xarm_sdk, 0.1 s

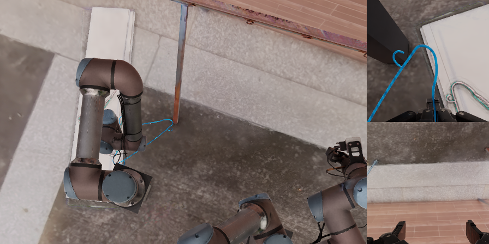R 373 -365 1038, 46 1 -89, 0 100 1, 88. L 167 471 196, -29 -18 -94, -2 98 -18, 4. Camera 54 78 2508, 15 6 -99, 37 -93 0
right.set_servo_cartesian([373.0, -365.2, 1038.2, 179.1, 27.3, 179.4])
right.set_gripper_position(850)
left.set_servo_cartesian([167.2, 470.8, 195.5, -169.1, -16.7, 178.1])
left.set_gripper_position(38)

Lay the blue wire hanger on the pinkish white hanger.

left.set_servo_cartesian([154.2, 534.8, 143.3, -176.9, -11.4, 203.0])
left.set_gripper_position(0)
